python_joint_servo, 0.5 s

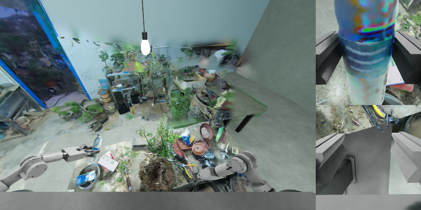R joints 83 -89 -91 -114 19 95 23, 291 -261 173, 8 21 -97, 0 -98 -21, 49. L joints 111 72 -84 -105 -30 38 6, 472 466 198, 52 -36 -77, -51 -86 5, 50. Torso joints 57. Base. Camera 105 0 994, 73 0 -68, 0 -100 0
right.servo_j([1.444, -1.557, -1.586, -1.983, 0.329, 1.650, 0.409])
right.gripper.move(0.049)
left.servo_j([1.938, 1.249, -1.460, -1.826, -0.519, 0.669, 0.111])
left.gripper.move(0.050)
torso.move(0.057)
base.move(0.000, 0.000, 0.000)

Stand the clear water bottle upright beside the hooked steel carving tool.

right.gripper.move(0.051)
left.servo_j([2.179, 1.214, -1.030, -1.572, -0.657, -0.472, 0.406])
left.gripper.move(0.044)
base.move(0.000, 0.000, 0.004)
